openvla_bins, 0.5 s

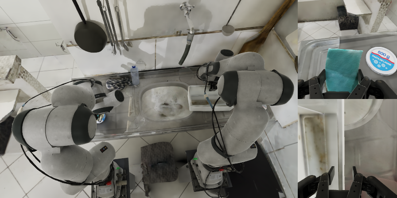R 448 -85 1208, 6 48 87, 2 -88 48, 45. L -390 92 1118, -67 31 67, 7 -88 48, 74. Camera 1135, -2 -47 -88

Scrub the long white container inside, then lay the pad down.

127 119 111 128 128 128 126 128 131 133 129 128 128 96
